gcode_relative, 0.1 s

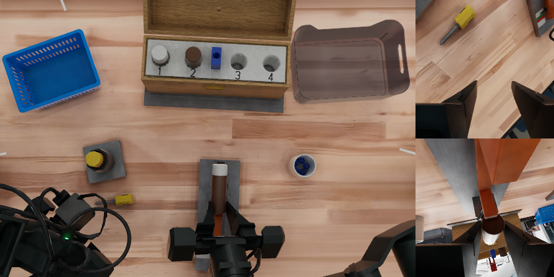R -35 -17 67, 75 13 -64, 1 98 21, 26. L -103 202 85, -21 -37 -91, -55 -73 42, 43. Camera 2 1 858, 11 0 -99, 0 -100 0

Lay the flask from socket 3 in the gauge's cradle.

T1 G91 G1 X-1.9 Y0.1 Z-0.5 A0.0 B0.0 C0.0 S0.0
T2 G91 G1 X0.0 Y0.0 Z0.0 A0.0 B0.0 C0.0 S43.6
